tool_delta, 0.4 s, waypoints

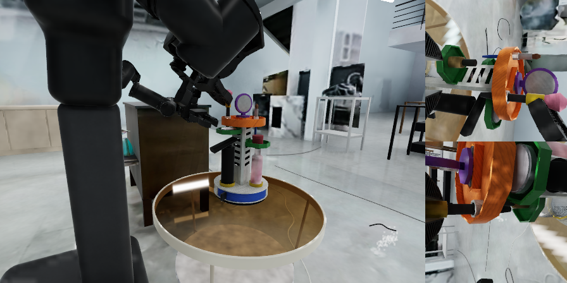R 52 21 818, 62 57 54, -66 0 75, 19. L 2 126 963, 60 26 -76, -79 0 -62, 34. Camera 377, 0 21 98, 100 -1 0

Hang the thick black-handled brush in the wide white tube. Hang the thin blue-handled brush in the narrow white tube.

R512499507500500500486 L500500500500500500501
